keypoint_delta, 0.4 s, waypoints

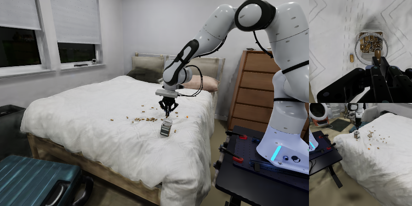R 103 415 922, -1 100 -2, -91 0 40, 9. Camera 564, 1 35 94, 100 -4 0

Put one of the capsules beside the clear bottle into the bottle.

R500506488496500507512500501
